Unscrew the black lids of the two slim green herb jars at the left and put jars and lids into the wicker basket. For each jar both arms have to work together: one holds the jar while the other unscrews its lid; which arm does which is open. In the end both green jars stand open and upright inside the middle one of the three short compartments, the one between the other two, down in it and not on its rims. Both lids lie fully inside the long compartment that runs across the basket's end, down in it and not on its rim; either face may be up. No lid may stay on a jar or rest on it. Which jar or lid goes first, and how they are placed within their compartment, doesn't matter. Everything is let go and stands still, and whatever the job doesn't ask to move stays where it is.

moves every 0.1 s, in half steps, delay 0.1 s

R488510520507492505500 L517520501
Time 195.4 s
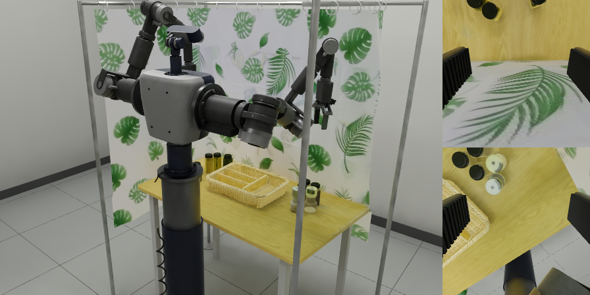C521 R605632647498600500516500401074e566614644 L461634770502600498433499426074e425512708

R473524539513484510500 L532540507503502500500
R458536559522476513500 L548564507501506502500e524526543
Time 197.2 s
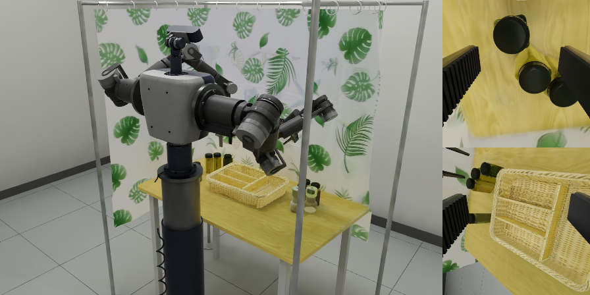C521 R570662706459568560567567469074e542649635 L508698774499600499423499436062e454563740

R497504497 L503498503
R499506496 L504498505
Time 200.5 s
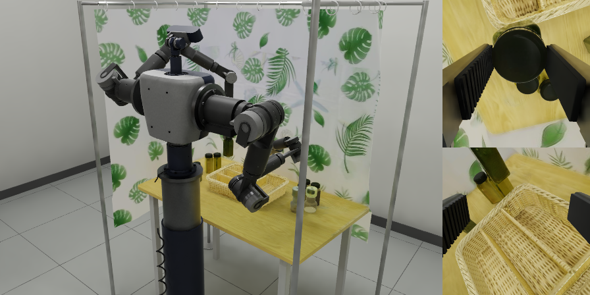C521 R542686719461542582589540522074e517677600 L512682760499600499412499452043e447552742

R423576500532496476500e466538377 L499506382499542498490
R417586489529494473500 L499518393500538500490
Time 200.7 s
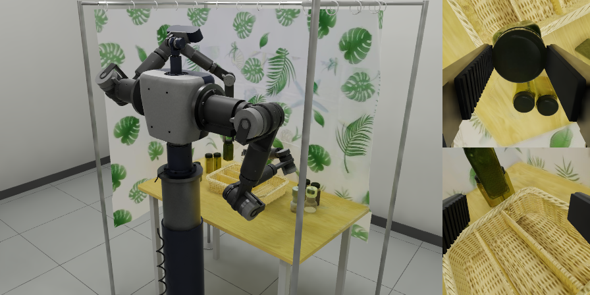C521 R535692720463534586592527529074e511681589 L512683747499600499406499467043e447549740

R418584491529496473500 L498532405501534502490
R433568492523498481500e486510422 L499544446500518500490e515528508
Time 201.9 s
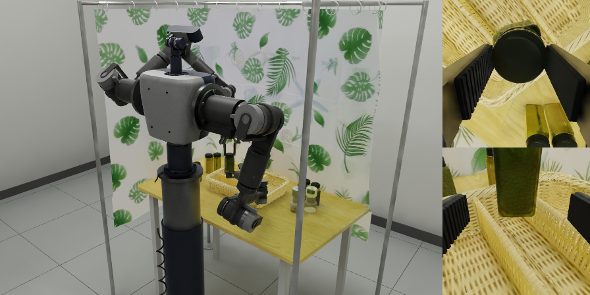C521 R517711723467522592594500534074e508684572 L513697733499600499401499486043e452557740

R483516538 L497554497e502558530
R484512540 L498552494
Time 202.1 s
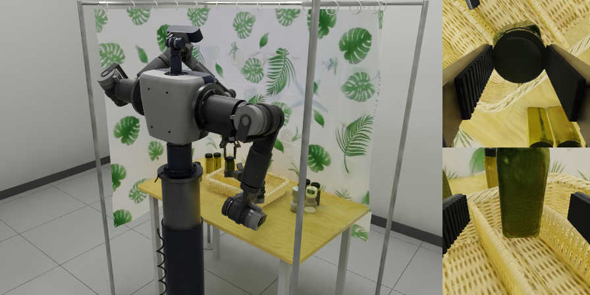C521 R515713727467522592594500534074e511685574 L513703734499600500401499486043e453562742

R486510539e526500525 L496530495
R486506539e535502523 L497510497
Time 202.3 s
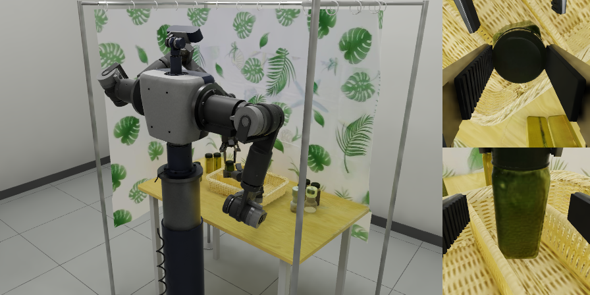C521 R514714732467522592594500534074e512684577 L513707733499600499401499486043e453566744

R488504520500498497485 Le490522522
R497500505500498500485 L500502500e486528527
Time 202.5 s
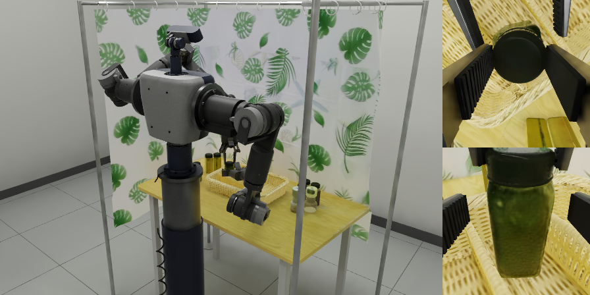C521 R512715735467522592594500534072e515684579 L513708734499600500401499486043e453568745

R500500500500500500461e526506494 L500504494
R500500500500500500473e531506490 L500504497
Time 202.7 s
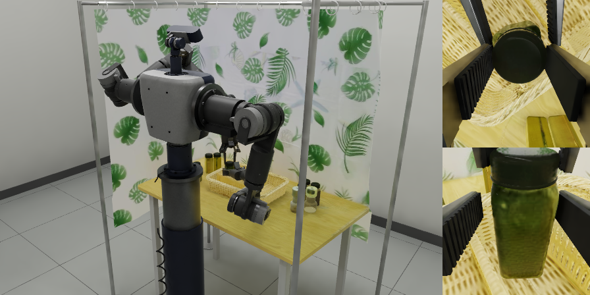C521 R512715736467521592594500534052e516684579 L512708733499600499401499486043e452570747

R497502497500498500484
R500502500502500499487 Le493516514
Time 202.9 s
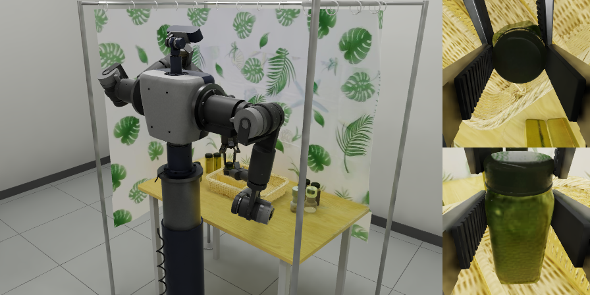C521 R512715735467521592594501534044e519685578 L512708733499600499401499486043e452570747

R500500500500500500487 Le493516514
R499500498500500500487
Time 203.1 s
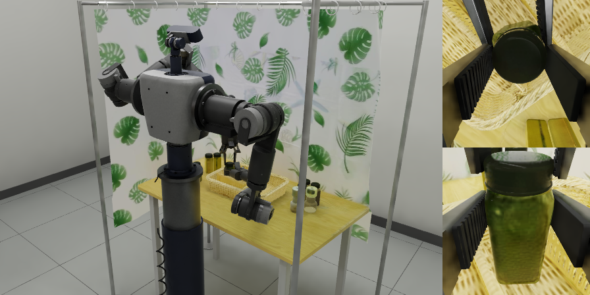C521 R513715736467521592594500534044e519685579 L513708733499600499401499486043e452570747

hold
hold
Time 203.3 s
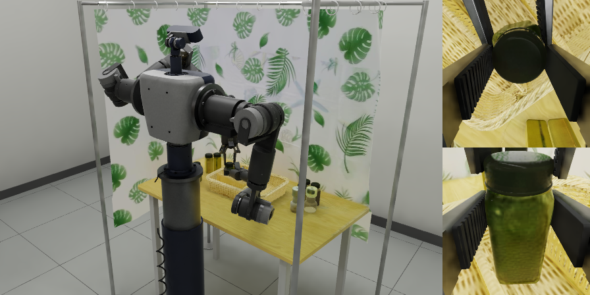C521 R513715736467521592594500534044e519685578 L513709733499600499401499487043e451571748

hold
hold
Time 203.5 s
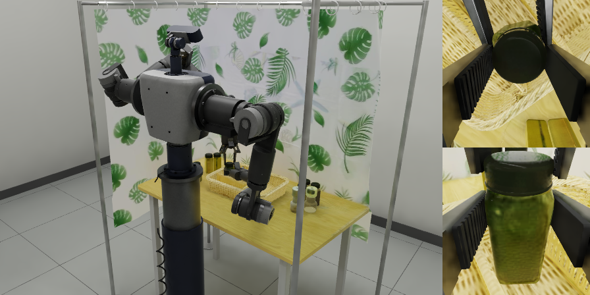C521 R512715736467521592594500534044e519685578 L513709733499600499401499487043e451571748

hold
hold
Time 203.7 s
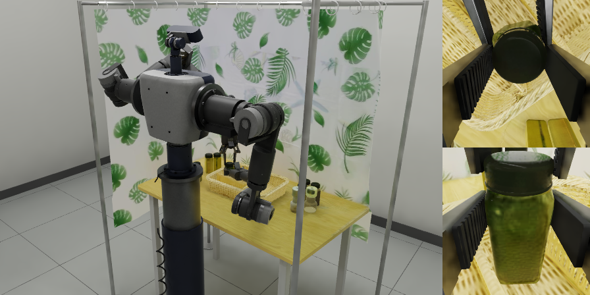C521 R512715735467521592594500534044e519685578 L512709733499600499401499487043e451571748

hold
L500500500500472500490
L500500500500442500490
L498500501501418502490
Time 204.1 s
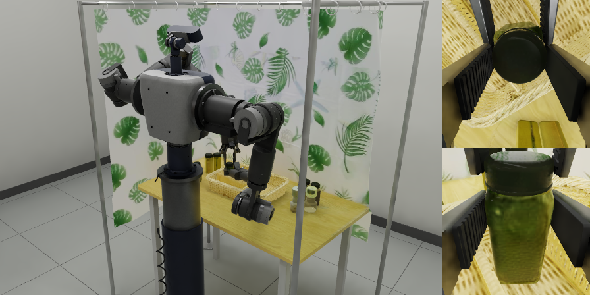C521 R512715735467521592594500534044e519685578 L513708733499600499404499471043e452571747

L498498501501402502490
L498496501500400500490e507486486
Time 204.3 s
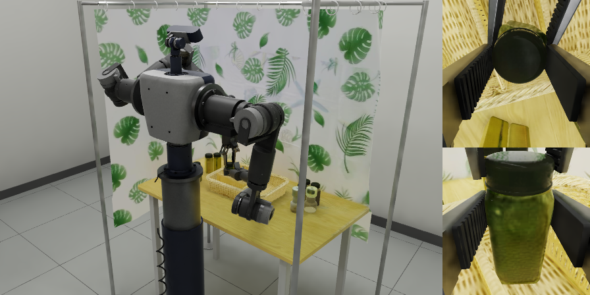C521 R512715735467521592594500534044e519685578 L513708733499600499421498438043e453569745

L498496501500400500490e505488490
L499496498500398500490
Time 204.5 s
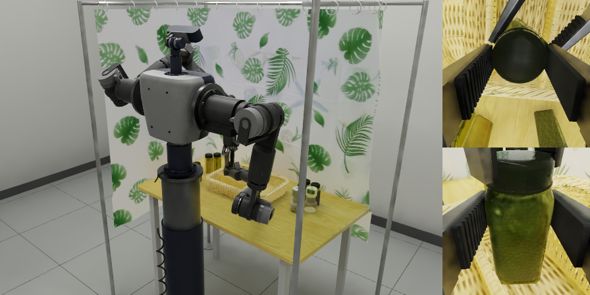C521 R512715735467521592594500534044e519685578 L513708733499600498452498412043e454567743

L500496500501398502490
L500496503501418502490e508488485
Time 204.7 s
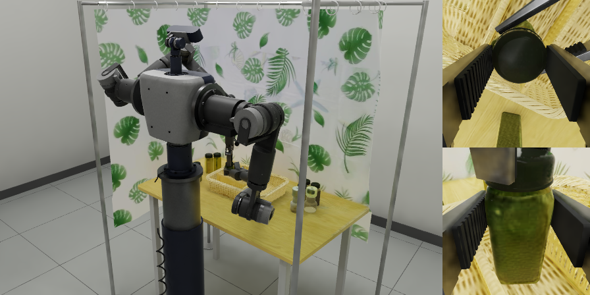C521 R512715735467521592594500534044e519685578 L513708733499600498492498400043e455565741

L500496503501436502490e500496497
L500498497500466500490
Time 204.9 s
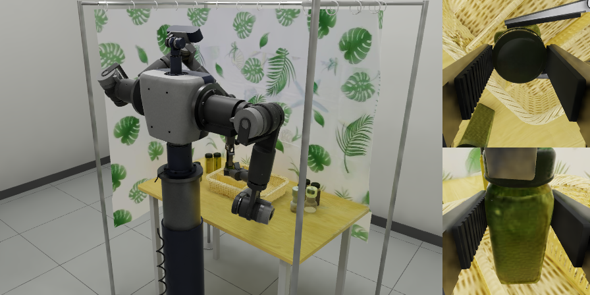C521 R512715735467521592594500534044e519685578 L513707733499600499522499402043e456564739

hold
hold
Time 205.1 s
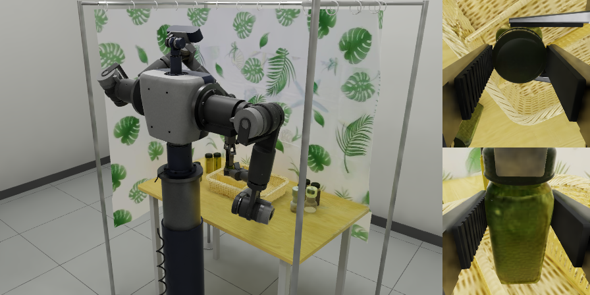C521 R512715735467521592594500534044e519685578 L513707733499600499531499405043e456563739

hold
hold
R500500500500500500514 L500474500
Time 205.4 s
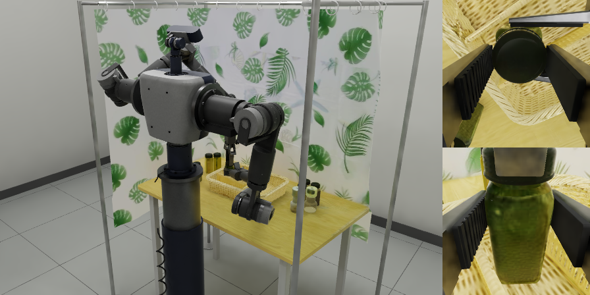C521 R512715735467521592594500534044e519685578 L513707733499600499530499405043e456563739

R501500502500500500514 L500446500
R500500500500500500530 L532434507498516494490
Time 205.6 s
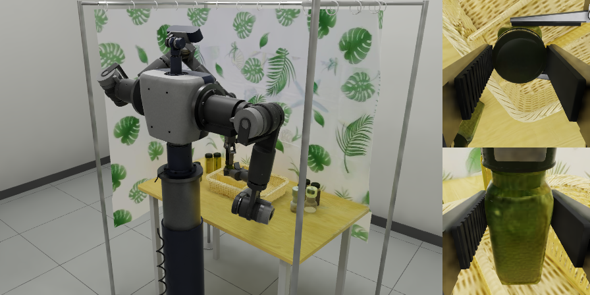C521 R512715735467521592594500534049e519685578 L513704733499600499531499405043e455561739

R500500500500500500522e526504494 L562438508497530490490e474514538
R510492475500500500514e535510467 L592464500495542485490e490550540
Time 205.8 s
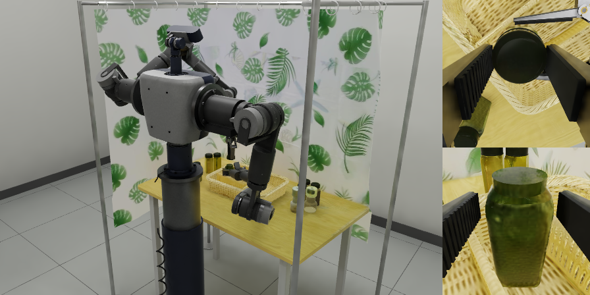C521 R512715736467521592594500534066e520685578 L517697734501600499522499402043e453560741

R518486448 L614486492492556481490
R503486442 L611502466493558480490
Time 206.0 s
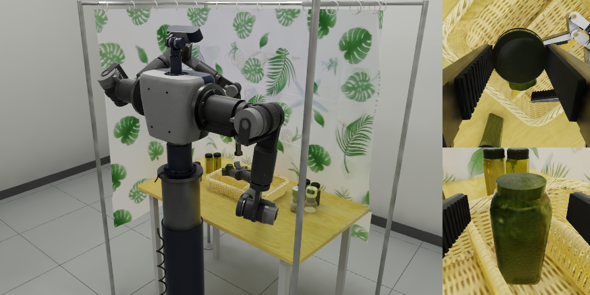C521 R513713732467521592594500534073e523686574 L528693734507600496502496400043e452565744

R482490445 L605506442497556479490
R463492460 L601508427500556479490
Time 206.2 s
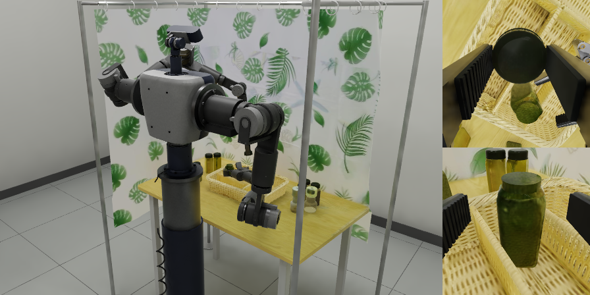C521 R514711727467521592594499534073e523687568 L540693731514599492479495402043e455572745

R451498473 L598510421500558479490
R467498486 L584532426502550480490
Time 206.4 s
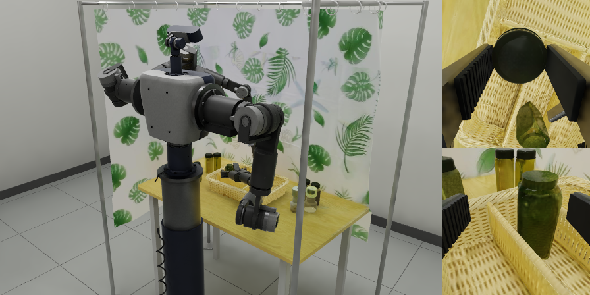C521 R511711723467521592594499534073e522687565 L548693725518598490462498407043e458576743

R488500495 L575554431503542482490e539566459
L540582455502524490490
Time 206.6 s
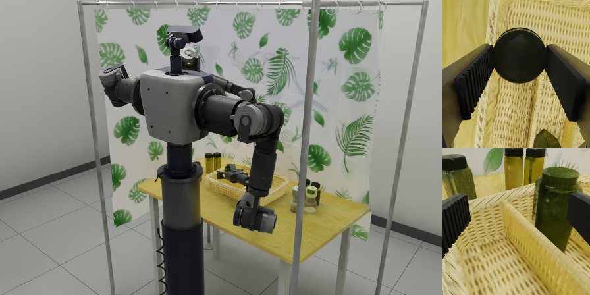C521 R506712721466522592594499535073e519687562 L560696716525596486441504419043e463585739

L516602473500508497490
L501610483
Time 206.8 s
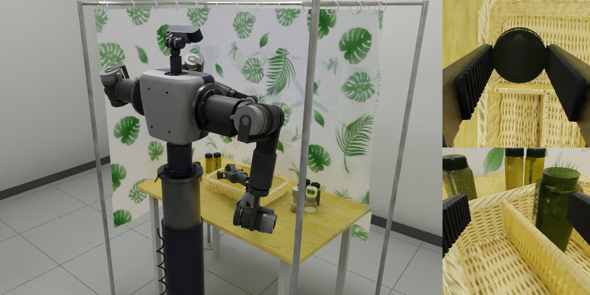C521 R506712721466522592594499535073e519687562 L564705712528595485436506424043e466592735

Re516502497 L499610483
Re516502497 L497588487
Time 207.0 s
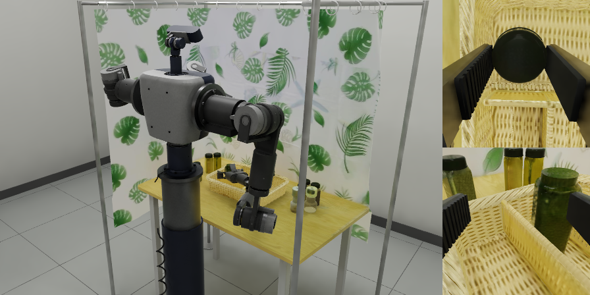C521 R507711721467521592594499534073e520687562 L565716711528595484435506424043e467601733

L495568491
L496540493498498501514
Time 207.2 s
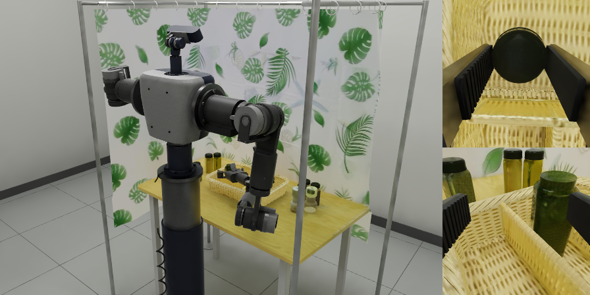C521 R507711722467521592594499534073e521687562 L565725711527595485435507424043e467609731

L498520494498498501513
L499508496500500500511
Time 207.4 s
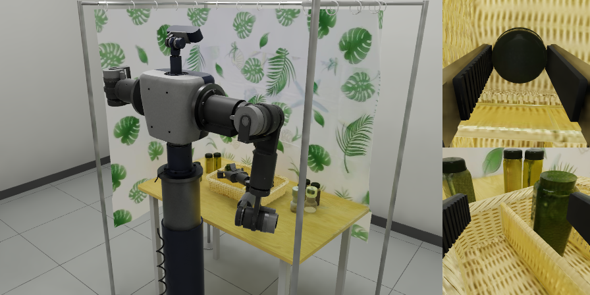C521 R507711722467521592594499534073e521687562 L564728710527595485436506424047e467613730

hold
hold
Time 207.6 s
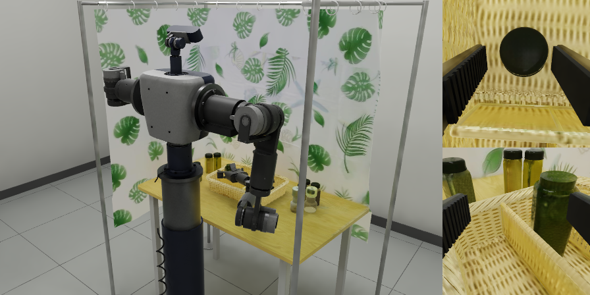C521 R507711722467521592594499534073e521687562 L564729710527595485436506424053e467614730

hold
hold
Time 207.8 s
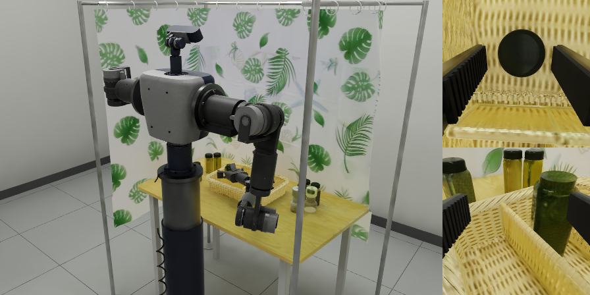C521 R507711722467521592594499534073e521687562 L564729710527595485436506424053e467614730

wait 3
L498470504
L497442505
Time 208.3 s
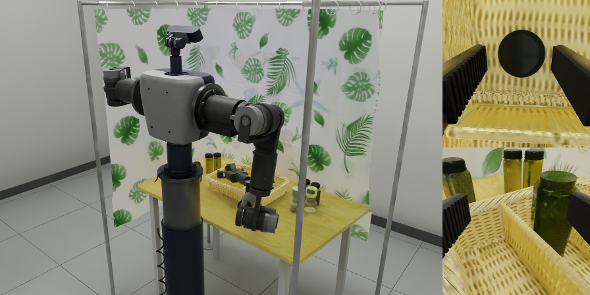C521 R507711722467521592594499534073e521687562 L564728710527595485436506424053e467613730

L496414511
L495400512
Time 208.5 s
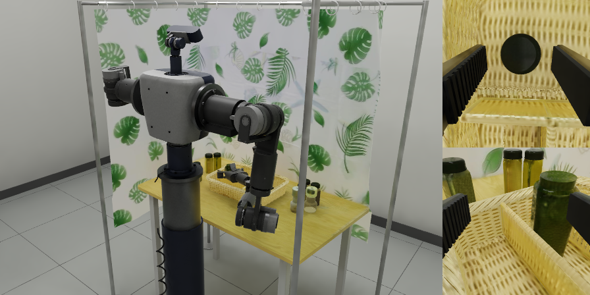C521 R507711722467521592594499534073e521687562 L564722710527595485436506424053e466607733

L495390515500500497506
L493386514500500497506
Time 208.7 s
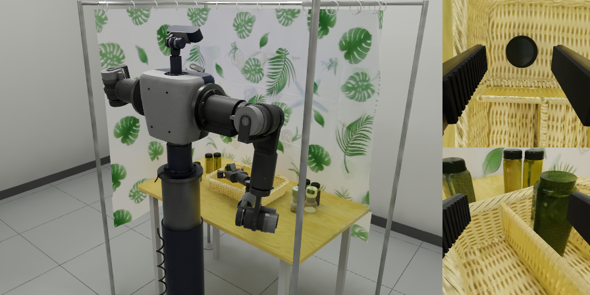C521 R507711722467521592594499534073e521687562 L563714711527595485436506424053e465601736

L493404514500500500507e489410509
L498426513500502500505e495424497
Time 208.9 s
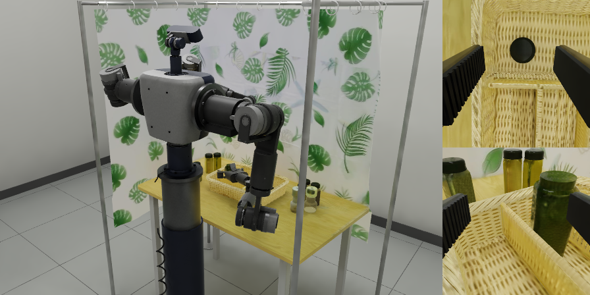C521 R507711722467521592594499534073e521687562 L561700712527595484436505423057e463590739

L499460511
L501488504
